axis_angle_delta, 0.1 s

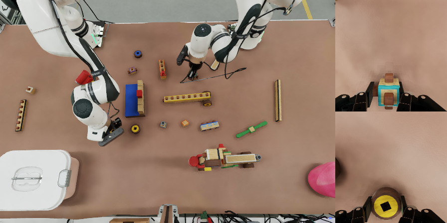R 601 -286 14, 0 0 -100, 60 -80 0, 52. L 259 162 19, 1 0 -100, -90 44 -1, 43. Camera 830 28 933, -35 -2 -94, 0 100 -2

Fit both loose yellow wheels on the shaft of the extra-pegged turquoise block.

right position: -0.1 -0.1 1.6; rotation: -0.83 0.55 -0.08 0.2; gripper: 1.3
left position: 0.0 0.0 1.2; rotation: 0.38 0.65 0.65 0.2; gripper: 0.2
